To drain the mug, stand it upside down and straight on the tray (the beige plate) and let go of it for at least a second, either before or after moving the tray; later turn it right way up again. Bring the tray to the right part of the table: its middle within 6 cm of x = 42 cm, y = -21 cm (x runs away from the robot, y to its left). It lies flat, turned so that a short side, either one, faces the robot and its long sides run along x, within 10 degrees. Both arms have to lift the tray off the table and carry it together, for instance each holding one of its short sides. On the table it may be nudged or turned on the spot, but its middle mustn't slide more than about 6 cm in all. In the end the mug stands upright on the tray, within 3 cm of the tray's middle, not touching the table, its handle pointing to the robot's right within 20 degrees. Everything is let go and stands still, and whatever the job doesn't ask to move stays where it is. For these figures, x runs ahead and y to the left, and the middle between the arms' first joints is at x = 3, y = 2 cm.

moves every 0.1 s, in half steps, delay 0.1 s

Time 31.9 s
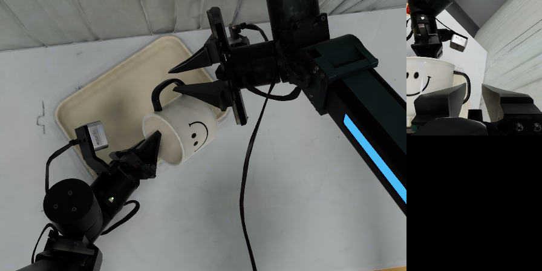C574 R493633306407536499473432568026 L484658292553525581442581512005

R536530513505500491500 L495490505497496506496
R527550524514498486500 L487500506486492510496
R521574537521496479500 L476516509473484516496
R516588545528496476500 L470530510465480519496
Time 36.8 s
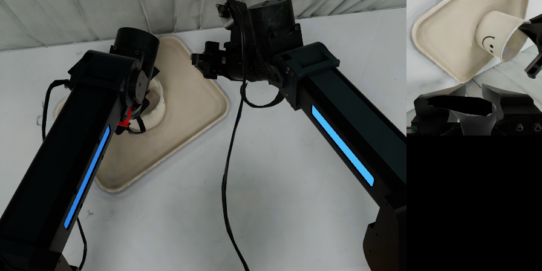C574 R500666328433567532426436479026 L464675306476596518435498424009

L503512496498500498520
L501510494
L503508494
L503508494
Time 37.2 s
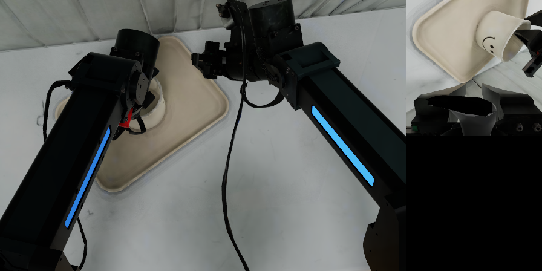C574 R500666328433567532426436479026 L464676307476595518435499424032

L503506494
L503506494
L501506496
hold
hold
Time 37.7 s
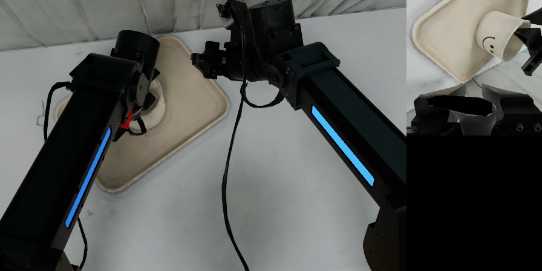C574 R500666328433567532426436479026 L464677306477596517435498424032

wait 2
L502486498
L505474495
L512448490
L518426488
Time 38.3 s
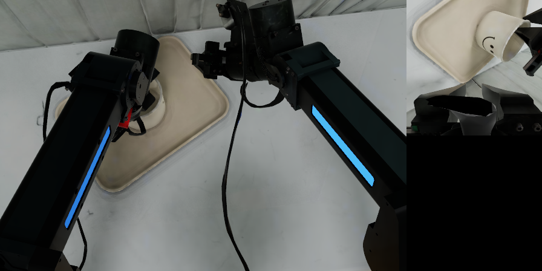C574 R500666328433567532426436479026 L464675305477596517435498424032

L515442492
R499506506505498497500 L507466479505496505500
R499512510511496494500 L503478464509492507500
R495524518522494489500 L496494457523486511496
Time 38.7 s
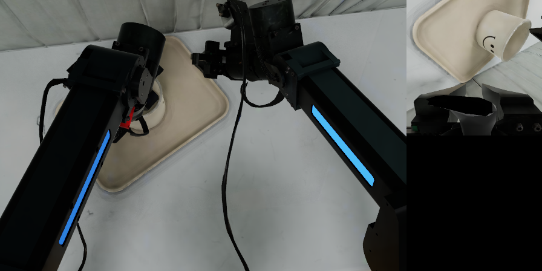C574 R500666330434567534425438477026 L466666300475595517436497423032

R493536521526490486500 L495514455532484513500
R492534515522492489500 L494518471529486510500
R492530515522492487500 L494518473529484510500
R491530521526490486500 L491520462532482513500
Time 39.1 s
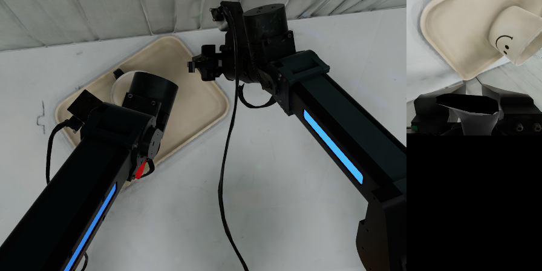C574 R500671333437566541422448465026 L465671290467590528442504419029

R491528517522492487500 L493516467529484512500
R491530517524492487500 L494516469531484511500
R493530521526490486500 L489518464532482513500
R493530517522492487500 L491516466529484512500
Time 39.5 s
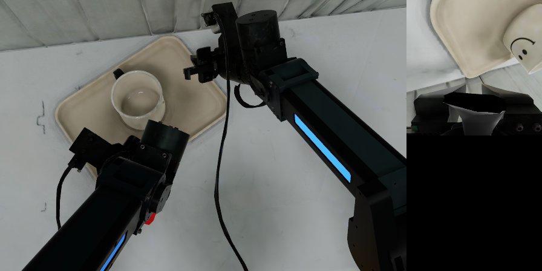C574 R499676337441564548420460454026 L464677280457582537448511415029

R494528513520492489500 L494510473527486510500
R492520513520494491500 L493504479525488508500
R492522511518494490500 L491504478521488507500
R493522507513494492500 L494502483517490507500
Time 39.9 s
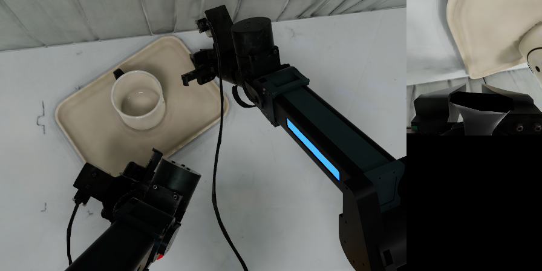C574 R498679340443562554420471448026 L463681274450575544453519414029

R493518505509494493500 L494500487515492506500
R495514503507496497500 L495498491512494504500
R495512503507496497500 L495500491510494503500
R493512503507496497500 L495500491509494505500
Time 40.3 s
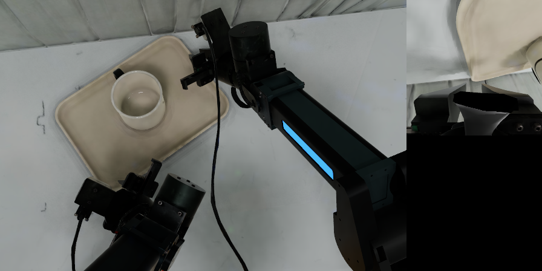C574 R498681341443561555420475445026 L463682272448572546455523414029

R496516501505498495500 L494502487509494505500
R493514503507498495500 L496502487509496505500
R493510503507496497500 L496500489509496505500
R494508501 L497496495508496503500
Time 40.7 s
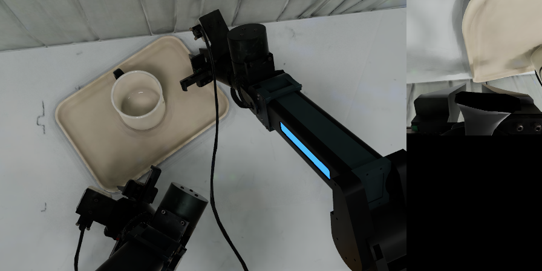C574 R498683342444560557420480443026 L462683269445568548457525414029

R496508499 L496494499506496503500
R496506497 L496494501
R496506497 L496494499
R496508497 L498494500
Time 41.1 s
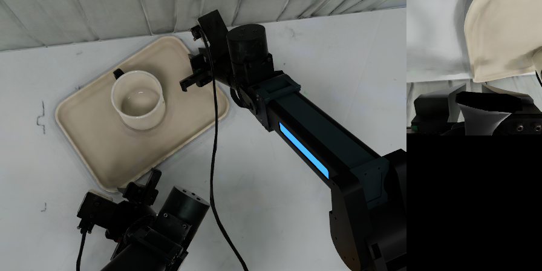C574 R498683342444560557420480443026 L462683269444568548457526414029

R496506497 L498494500
R496502497 L498494500
L498496500
hold
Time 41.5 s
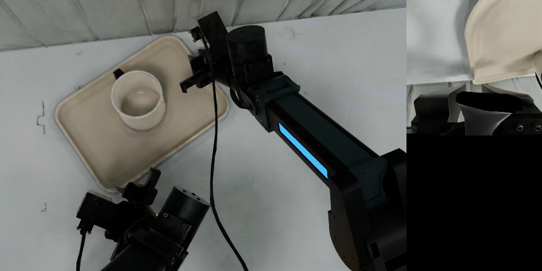C574 R498684342444560557421480442026 L462683269443566549458527414029

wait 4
R497504504 L497502504
R495506507 L495506507
R488514510 L490512511
R486520512 L484518514
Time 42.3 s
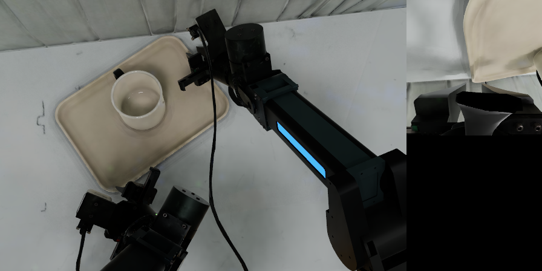C574 R496683343443559558421481442026 L461683270443566549458528414029

R491518507 L488514510
R495516505 L490514511
R495514507 L493516509
R495514509 L491516509
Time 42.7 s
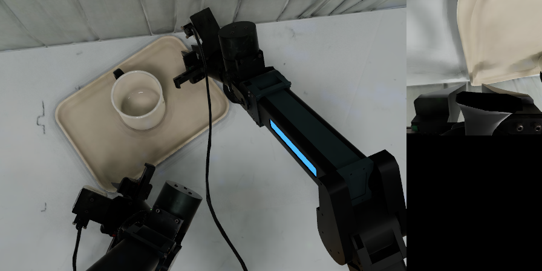C574 R494685345443559557421481441026 L458685272442565549458528414029

R497514506 L495512507
R497514504 L497512508
R497514506 L497514508
R499516504498502498481 L497516506496502497479
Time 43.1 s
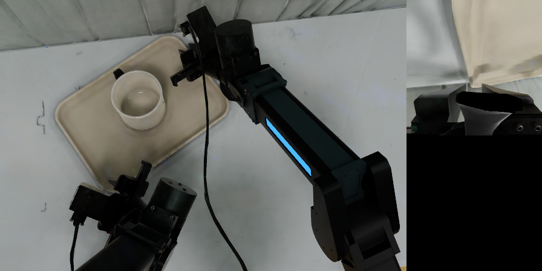C574 R492687347443559557422481441026 L457686273442565549458528414029

R502518500496502497481 L500516502496502497479
R504512501498504498484 L502512500496502497482
R501510496496502499493 L504510501498502498490
R501510496498502500493 L504510501496504497491
